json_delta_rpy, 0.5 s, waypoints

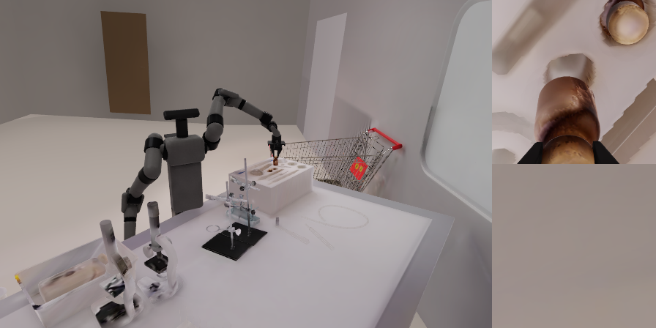R 213 -396 -319, 53 -22 -82, 27 -87 41, 89. L 48 563 245, -1 0 -100, -46 -89 1, 21. Base. Camera 1619 -440 874, -84 43 -34, 45 89 0

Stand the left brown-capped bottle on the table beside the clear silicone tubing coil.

{"right": {"position": {"x": -0.3, "y": -0.1, "z": -0.2}, "rotation": {"roll": 0.0, "pitch": 0.1, "yaw": 0.0}}, "left": {"position": {"x": 48.6, "y": 33.6, "z": 7.5}, "rotation": {"roll": 0.6, "pitch": -1.7, "yaw": 7.1}, "grip": 0.14}}
